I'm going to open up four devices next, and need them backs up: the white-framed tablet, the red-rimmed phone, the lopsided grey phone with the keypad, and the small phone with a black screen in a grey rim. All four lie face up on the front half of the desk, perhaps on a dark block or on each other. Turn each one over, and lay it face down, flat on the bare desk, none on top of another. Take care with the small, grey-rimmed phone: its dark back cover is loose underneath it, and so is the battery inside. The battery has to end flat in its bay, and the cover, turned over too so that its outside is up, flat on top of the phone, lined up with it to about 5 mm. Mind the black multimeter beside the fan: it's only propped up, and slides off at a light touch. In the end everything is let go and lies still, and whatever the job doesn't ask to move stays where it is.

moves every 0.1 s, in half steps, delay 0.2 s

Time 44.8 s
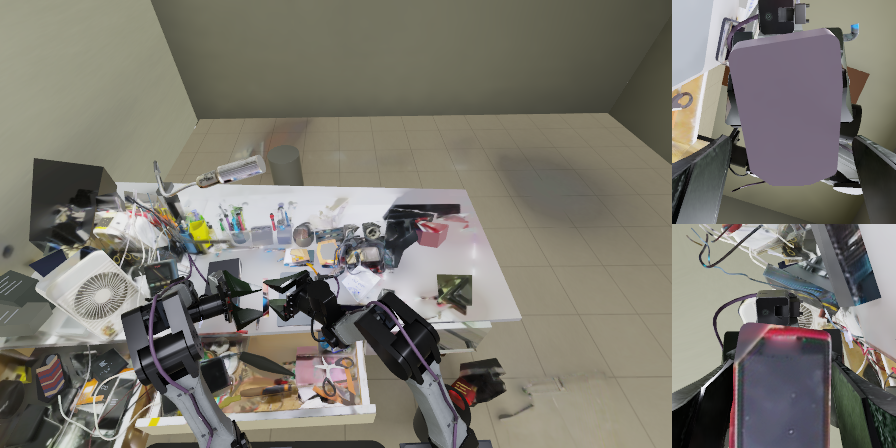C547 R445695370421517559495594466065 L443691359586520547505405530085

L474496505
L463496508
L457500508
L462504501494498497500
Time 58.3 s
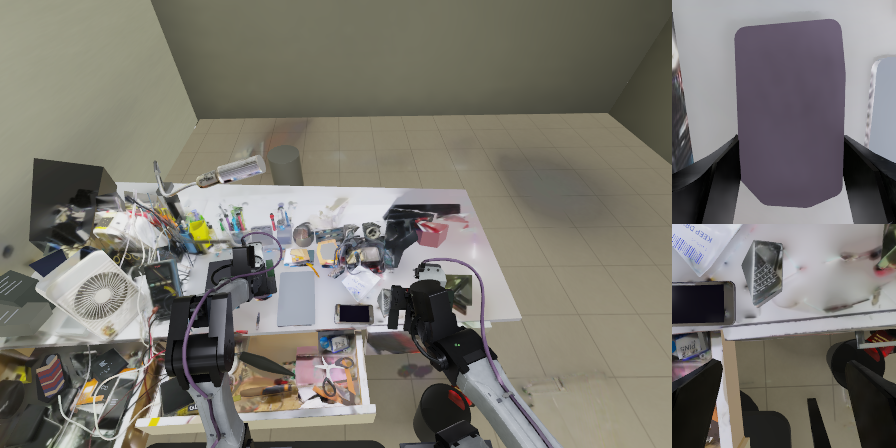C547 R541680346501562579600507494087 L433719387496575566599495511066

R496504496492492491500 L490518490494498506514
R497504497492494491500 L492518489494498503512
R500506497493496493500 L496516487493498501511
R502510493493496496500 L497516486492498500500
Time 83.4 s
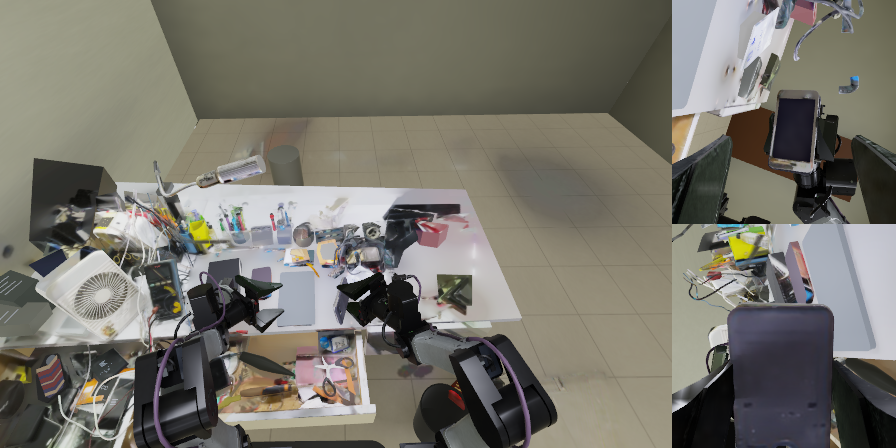C547 R499690364439533572520594474063 L456690361565529570506406534084

R571514496501478443490 L504504490497506497500
R569512503503478445490 L504502493
R569512506501478446490
R568514513501478446490
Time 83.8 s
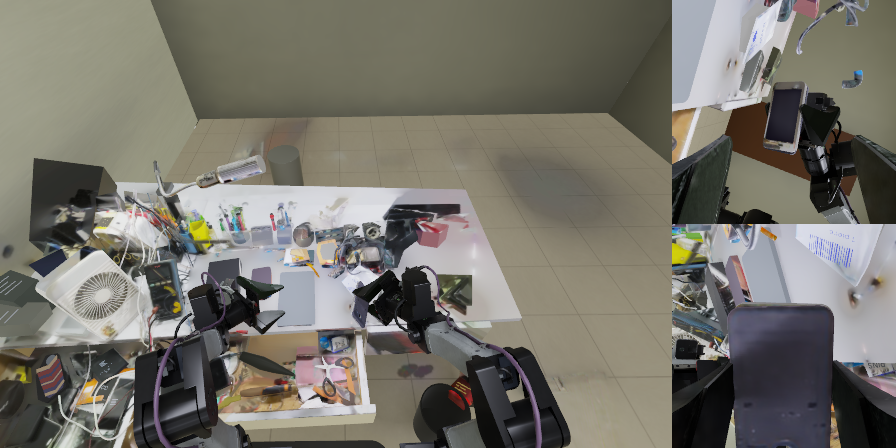C547 R513696365448552568550583475063 L457690360567529568506406534084

R569522517500480445490
R570534521497482442490
R574542523496484440490
R579540524496486440490
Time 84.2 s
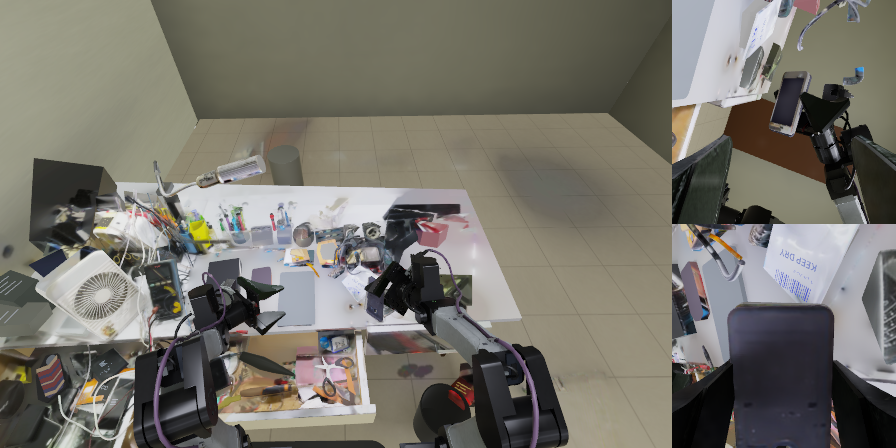C547 R523696370456560566570569484063 L457690359568529567506406534084

R579534527497486442490
R580530529498488441490
R581528530498488441490
R584528530497488439490
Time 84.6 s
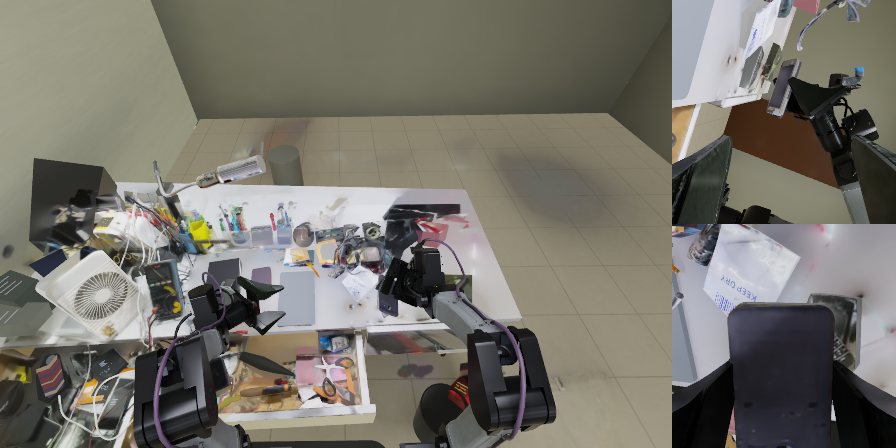C547 R533701375469570565587549489063 L457690359568529567506406534084

R587530530497488439490
R588534532497490442490
R587536530497490445490
R573528524497494456490
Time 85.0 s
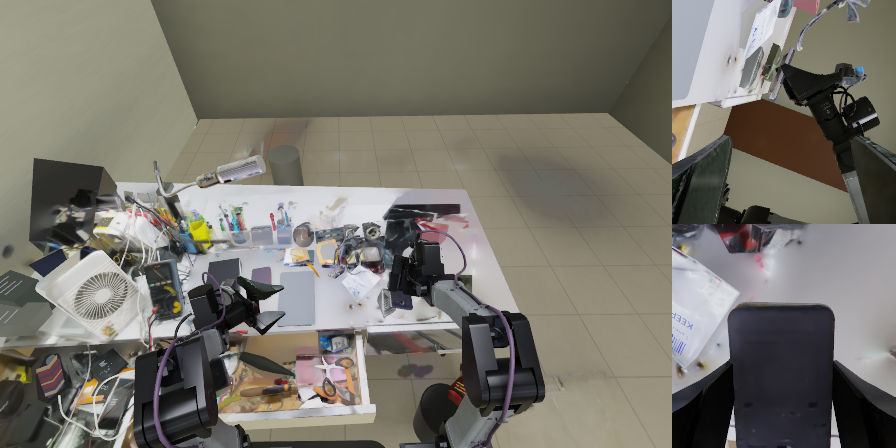C547 R543706382484574565597524496063 L457690359568529567506406534084

R559526524499496467490
R546520525502496479490
R539520526505498485490
R533514523503500489490
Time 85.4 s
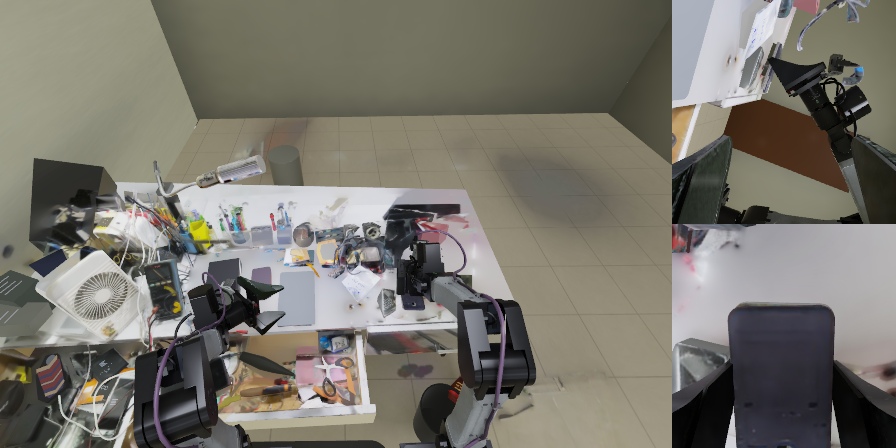C547 R551713384495578563600507500063 L457690359568529567506406534084

R524512519503500492490
R517512512502500493490
R514514509502500493490
R513516505
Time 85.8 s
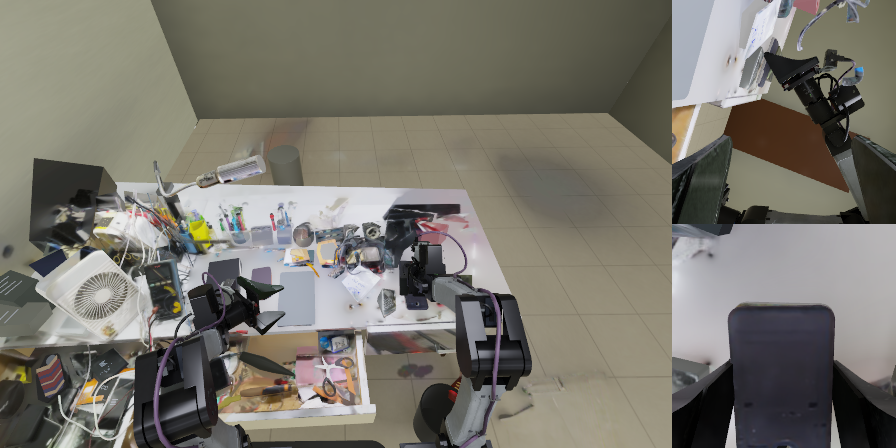C547 R554717386497577563600504500063 L457690359568529567506406534084

R513516502
R513520496
R513526493496502496490
R513526490496502496490
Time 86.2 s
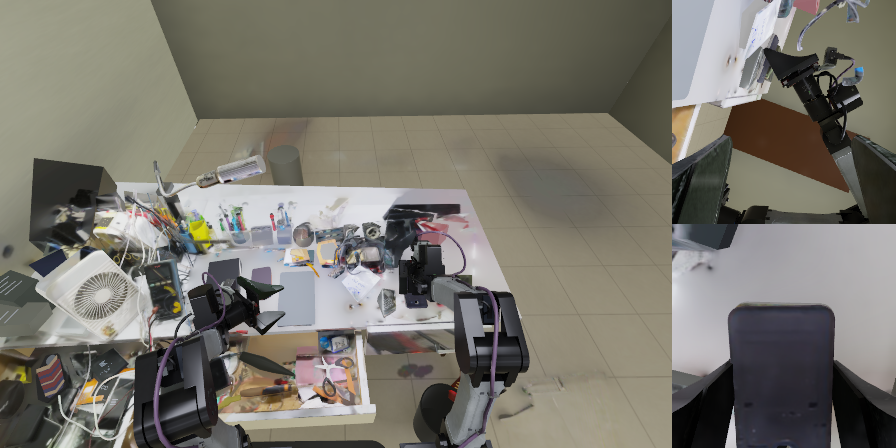C547 R554717388497576565600503501063 L457690359568529567506406534084

R513524488493502496490
R513522485493502496490
R512518486493502496490
R512518486493502496490
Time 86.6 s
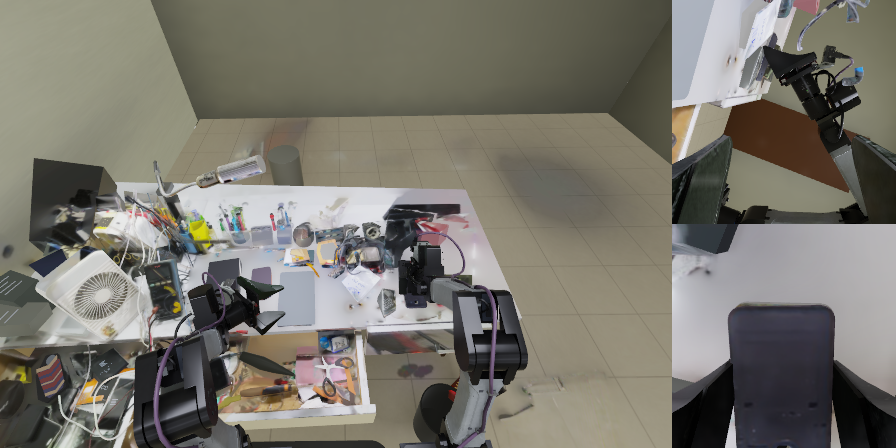C547 R554718389497575566600503501063 L457690359568529567506406534084

R513518485493502496490
R512516486493502496490
R510516485493502496490
R509516486492502497490
R506516486493502498490
R506514486493500498490
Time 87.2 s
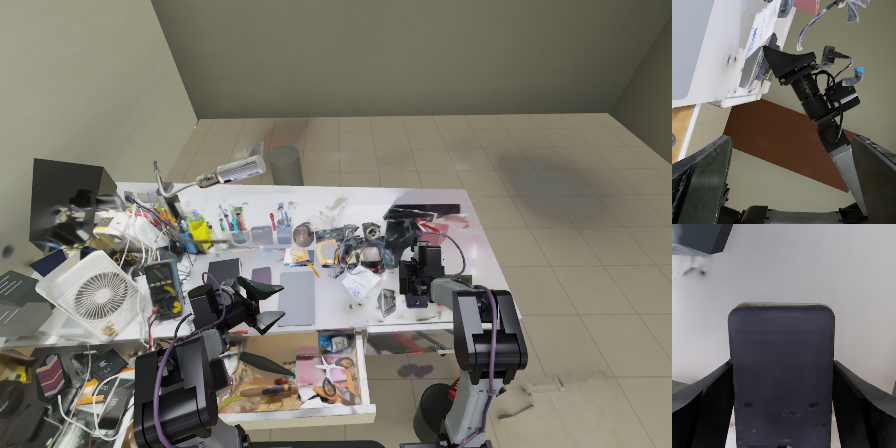C547 R555719389498575566600502501063 L457690359568529567506406534084

R503514486493500498490
R503514486493502498509
R503512486494502500500
R503512486494502500514
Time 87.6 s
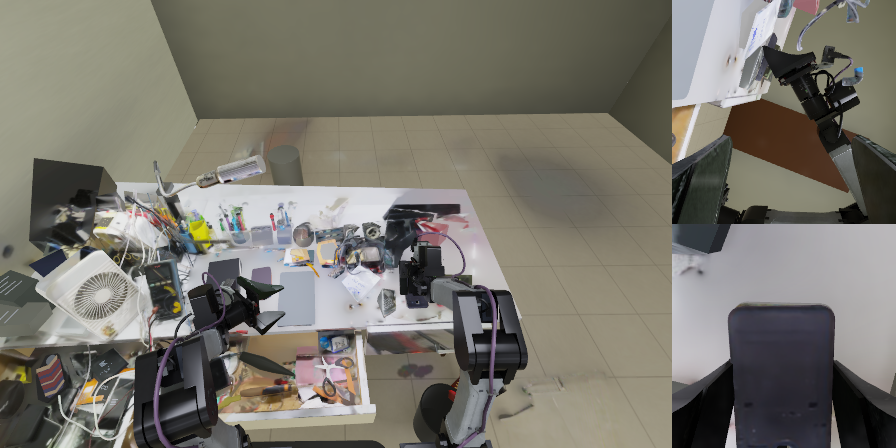C547 R555719389498575566600501501063 L457690359568529567506406535084

R502512487493502501500
R502512487493500501500
R500510486493500501493
R499510487493500501510
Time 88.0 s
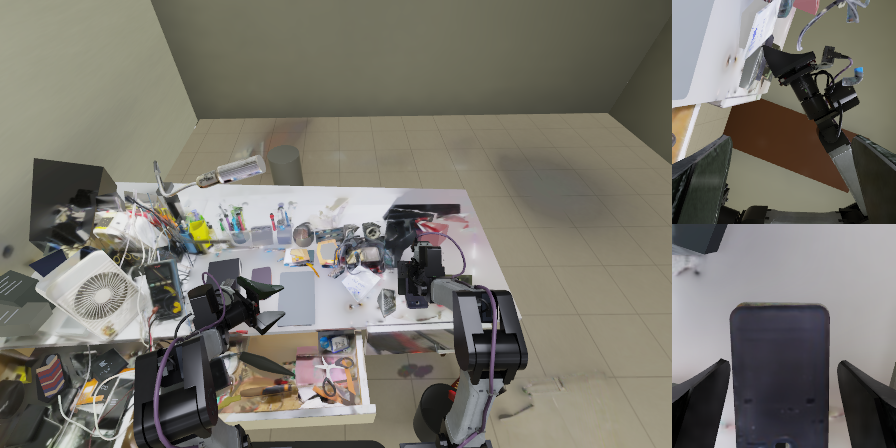C547 R556719389499575567600501501076 L457690359568529567506406535084

R497510486493500501512
R493510487493500501511
R495510489493500501500
R495510489493500501500
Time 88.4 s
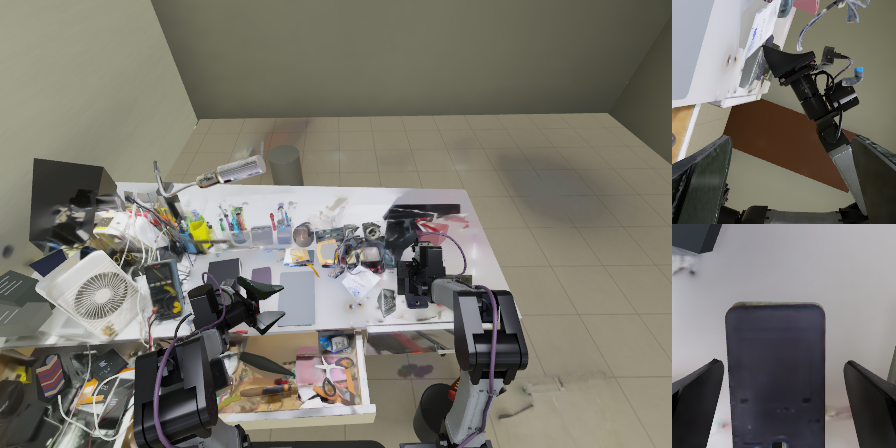C547 R557719389500575567600500500085 L457690359568529567506406535084

R495510489493500501500
R495504486
R495500486496500501500
R495490486499500501500
R495480486501500501500
R495468486504500502500
R493454487507498502500
R493438493510498502500
R492422500516498502500
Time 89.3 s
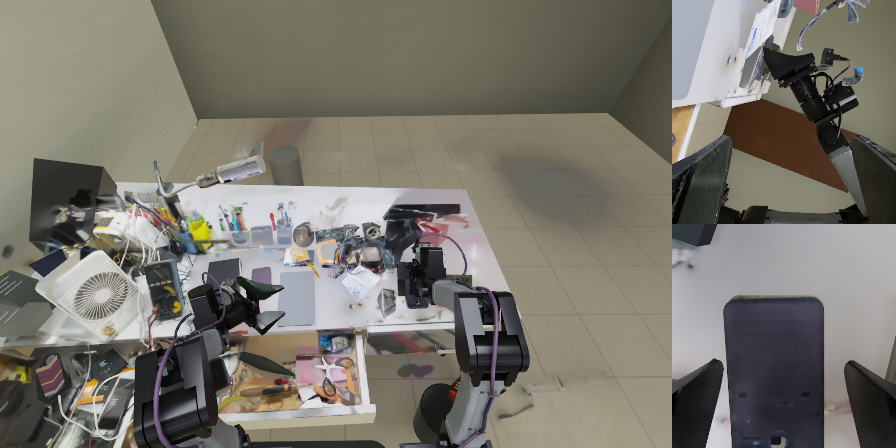C547 R557719388500575566600500500085 L457690359568529567506406534084

R486398505518498502500
R476376509518496502500
R450386500514494503500
R427402493507492504500
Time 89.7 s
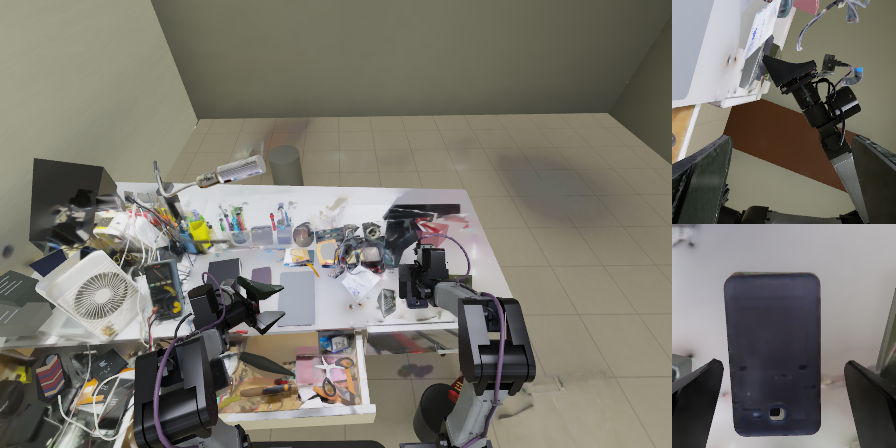C547 R557715384500576565600500500085 L457690359568529567506406534084

R405416488506490506500
R403426488505492509500
R414430491507494510500
R429430498510498510500
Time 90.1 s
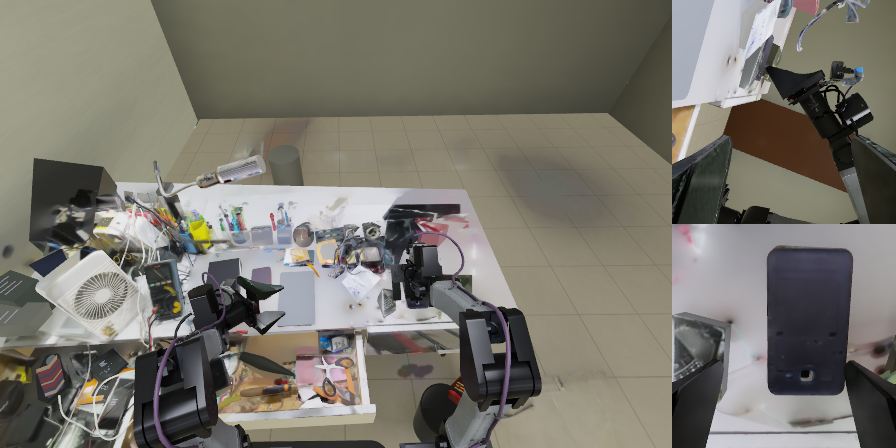C547 R549711378498580561600499504085 L457690359568529568506406534084

R439430506513500510500
R443428513515500510500
R454424522520500509500
R458428526520500509500
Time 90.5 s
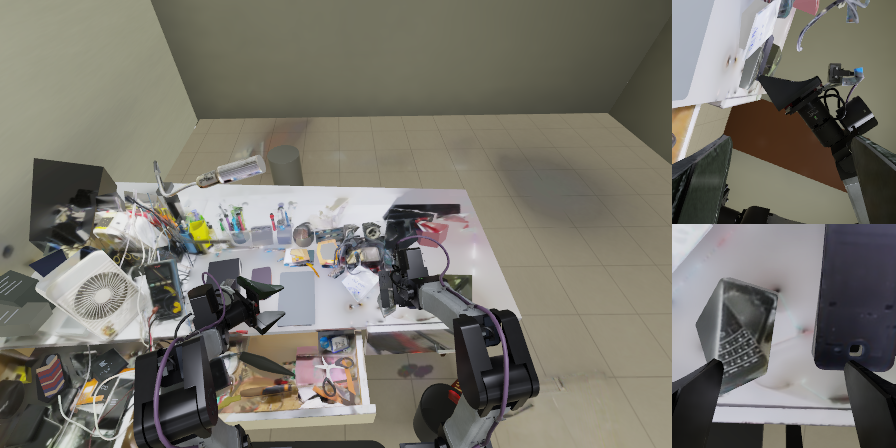C547 R541712373496584555600500507085 L457690359568529568506406534084

R463432527521500510500
R461434529521500510500
R461438529521500510500
R460442527521500510500
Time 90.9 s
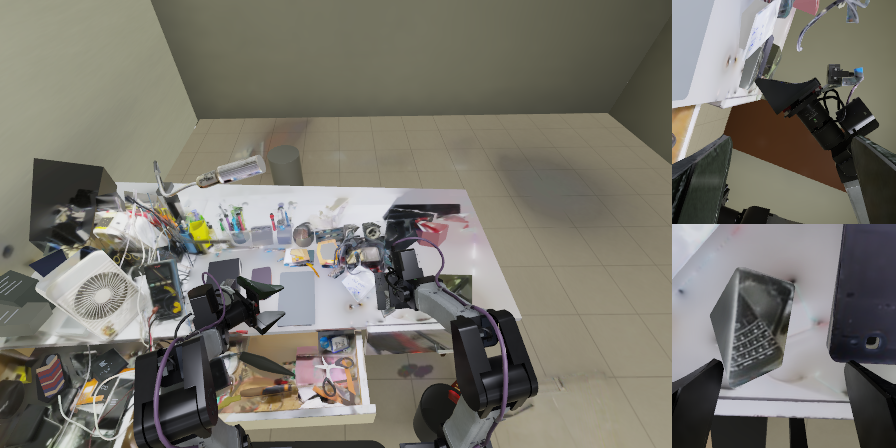C547 R539712371496584554600500507085 L457690359568529568506406534084

R460446525521500510500
R463448525520500509500
R467448526520500509500
R471448528520500509500
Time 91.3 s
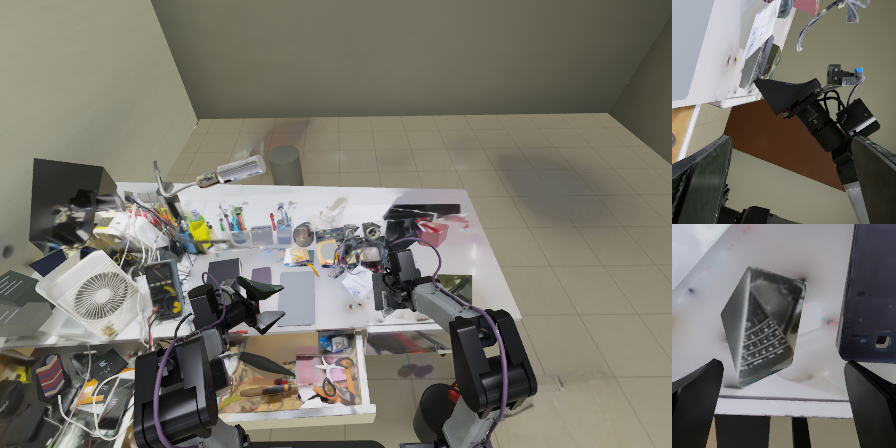C547 R537712371496584554600500507085 L457690359568529568506406534084

R472448529520500509500
R472448529521500510500
R474448528520498509500
R481452526518500507500
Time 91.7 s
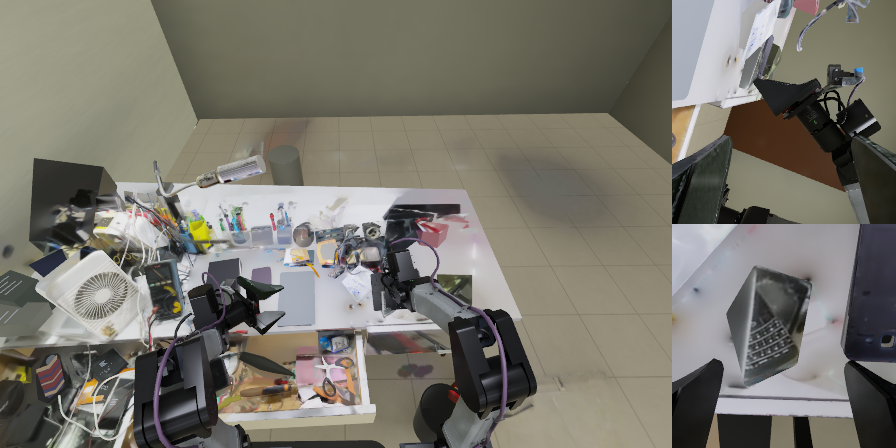C547 R536712371496584554600500507085 L457690359568529568506406534084

R490466521511500506500
R493482515507500504500
R497492508
hold
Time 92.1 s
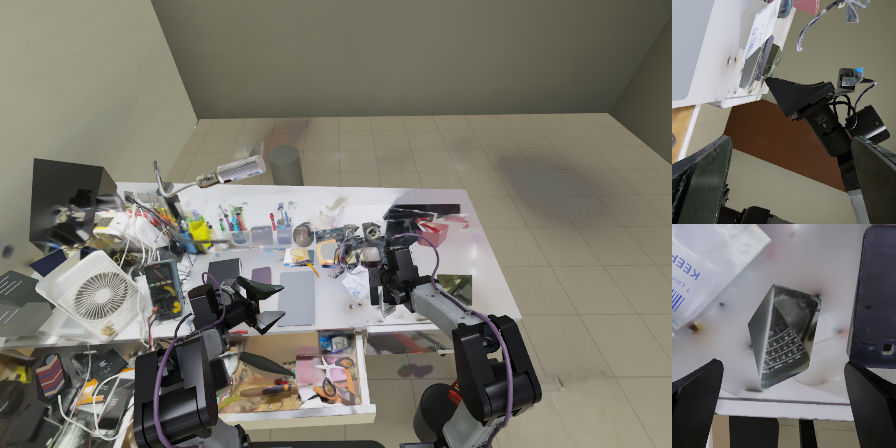C547 R533706374494580560600503507085 L457690359568529568506406534084

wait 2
R500514492496498498500
R499526482492498497500
R499538479489498497500
R499550473485498495500
R501560475482498495500
R502568476479498495500
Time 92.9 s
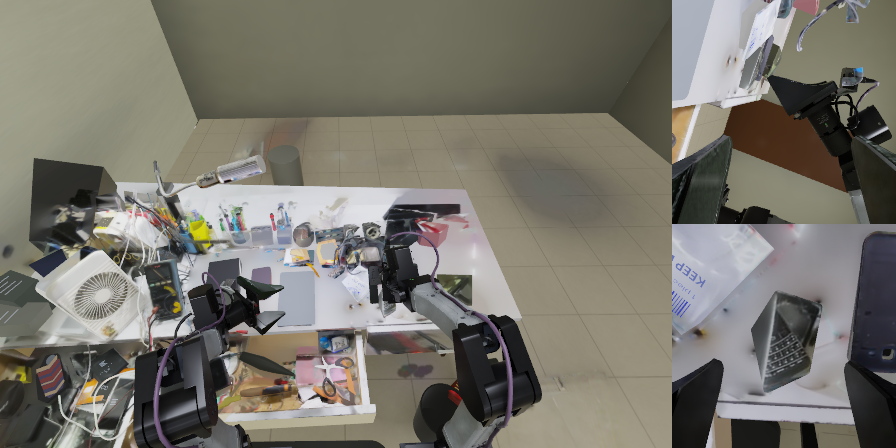C547 R533706374493579561600503507085 L457690359568529568506406534084

R502578476478498494500
R503576477478498494500
R502564479482498495500
R500556483483498497500
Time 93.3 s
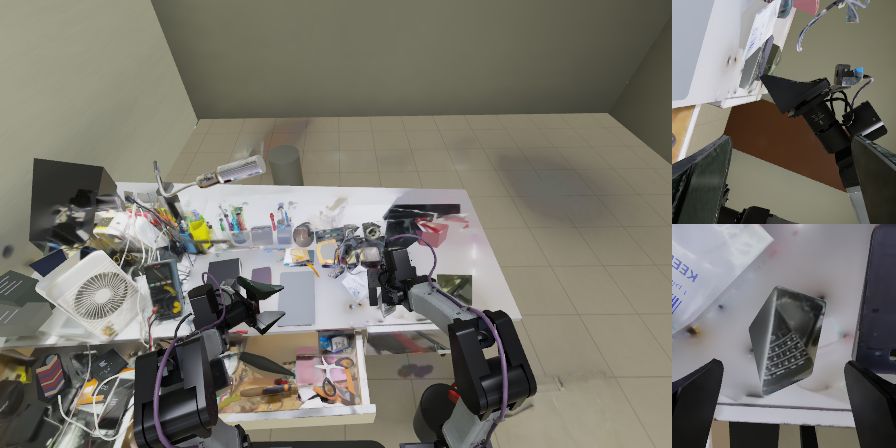C547 R533710373494582558600502507085 L457690359568529568506406534084

R500552486485498495500
R500556486483498497500
R500548486486498497500
R499544487486498497500
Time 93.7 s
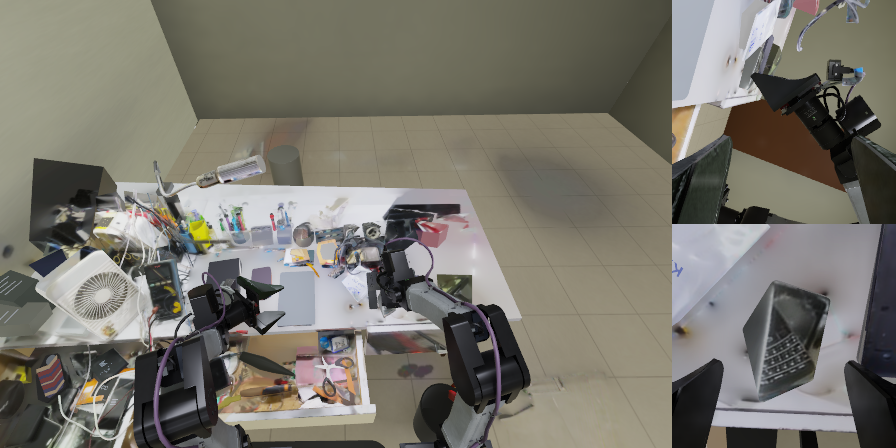C547 R533714373495584554600501507085 L457690359568529568506406534084

R499542490486498497500
R499544490486498497500
R499540487489498497500
R499536484489498497500
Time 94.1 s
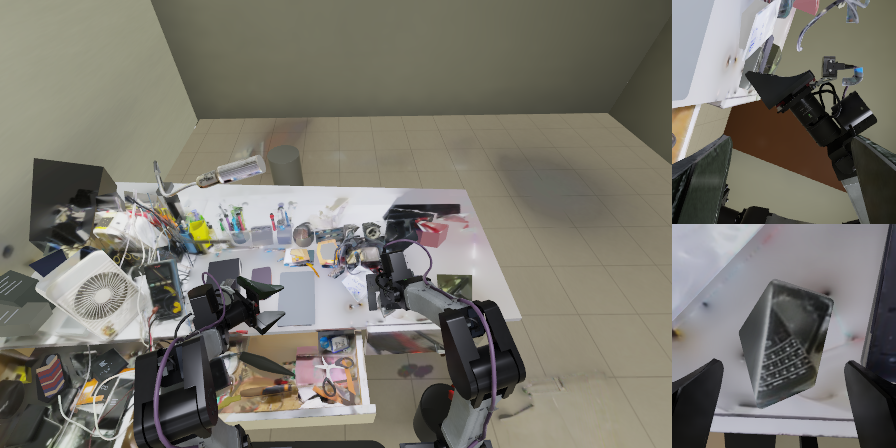C547 R533716373495585552600501507085 L457690359568529568506406534084

R500532486489498497500
R500532483489498497500
R500532483489498497500
R500528486490498498500
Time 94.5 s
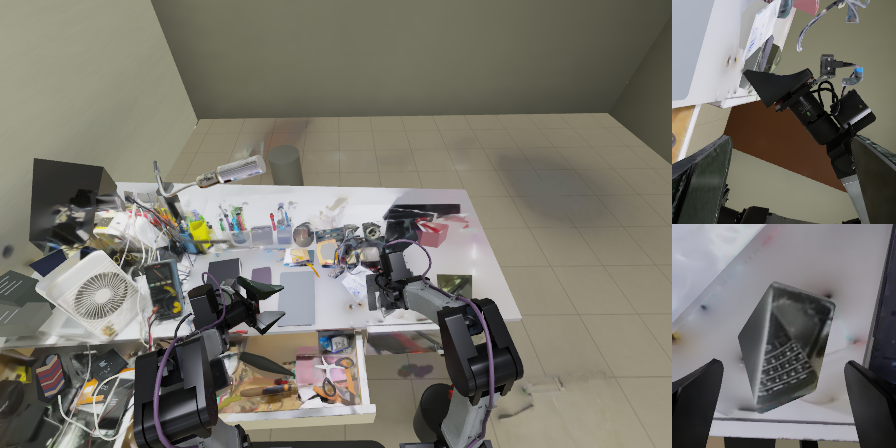C547 R533717373496585552600501507085 L457690359568529568506406534084

R500520489493498498500
R502514490
R502512490
R502512490
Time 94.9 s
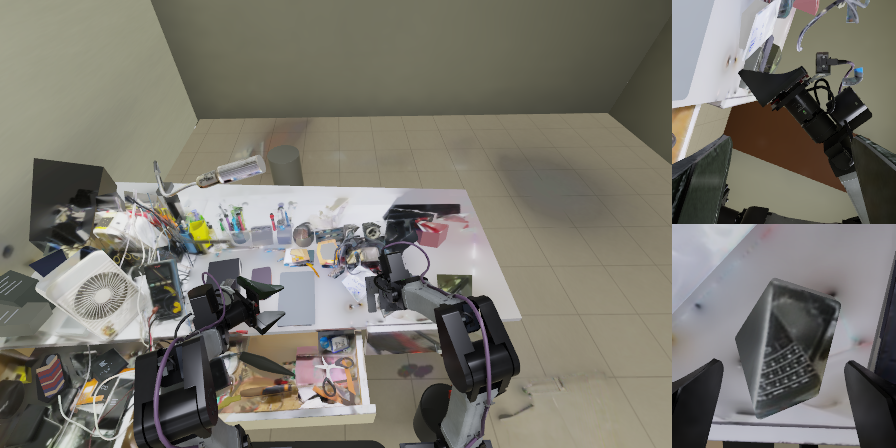C547 R533719372496587550600500507085 L457690359568529568506406534084

R502512490
R502512490
R503512492496500498460
R503512492496500498460
R502512490494500500460
R502510487494500500460
R502510487493500498460
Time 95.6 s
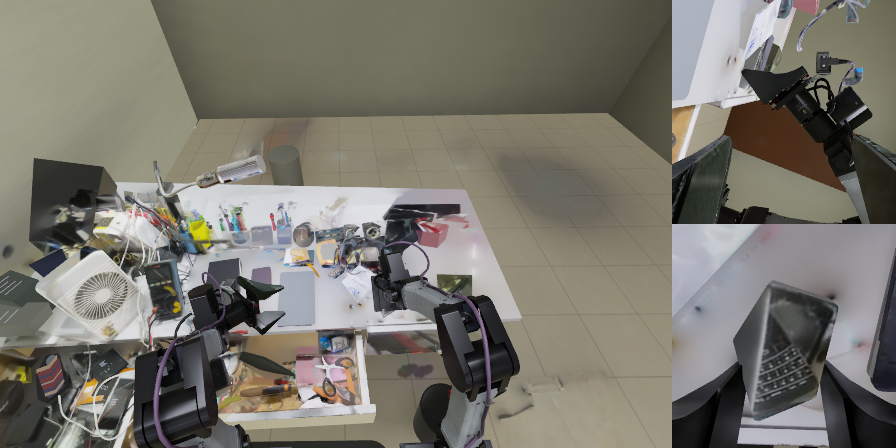C547 R533719373496586551600500507050 L457690359568529568506406534084

R502510487493500498460
R502490487500500500490
R502470487504500502490
R503446486511500503490
R503422486518500505490
R495394483521502513490
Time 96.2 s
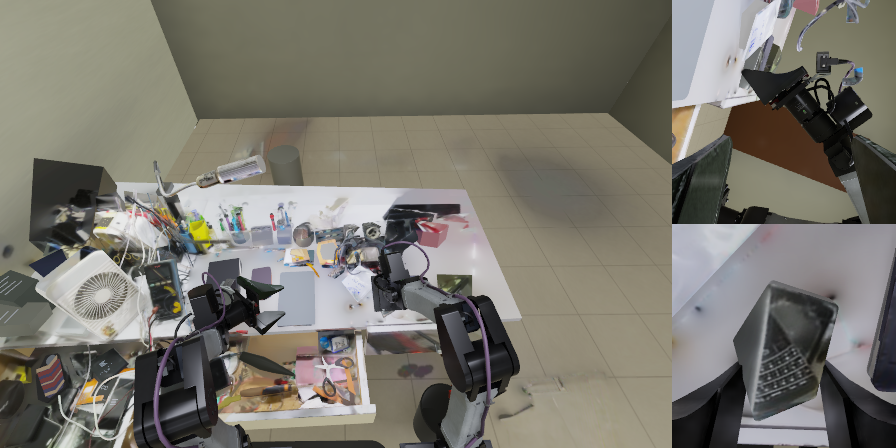C547 R533719373496586550600500507050 L457690359568529568506406534084

R485372490522504520490
R483384494521506522490
R464406477516510531490
R447420465515512539490
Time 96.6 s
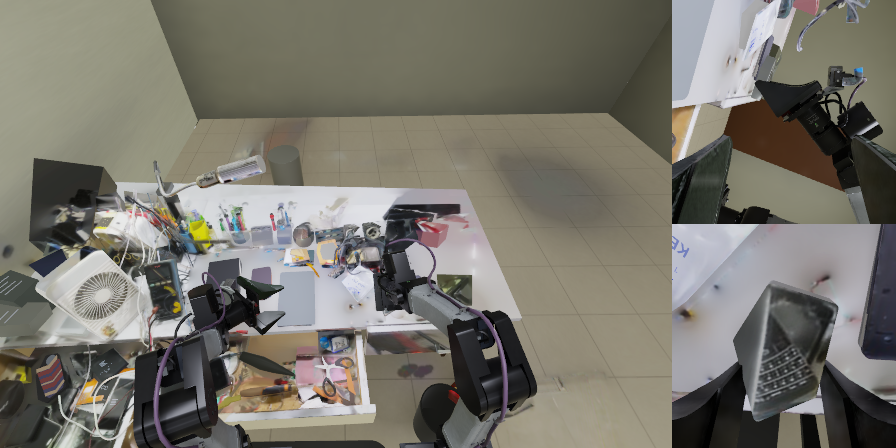C547 R532710370493584555600504507050 L457690359568529568506406534084

R450434468515512536490
R443440461515512539490
R439442459516514546490
R448446472516512540490
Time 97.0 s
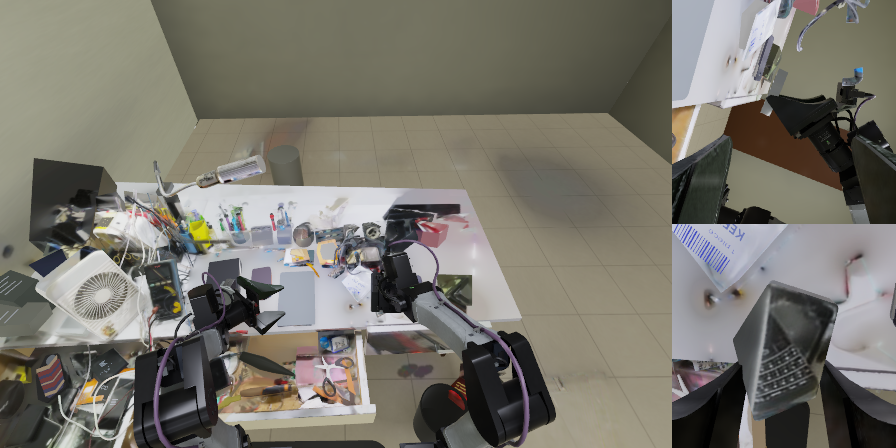C547 R526703364485581557599516504050 L457690359568529568506406534084

R441438476519514546490
R434432480522516551490
R442436483520512544490
R437432480520512547490
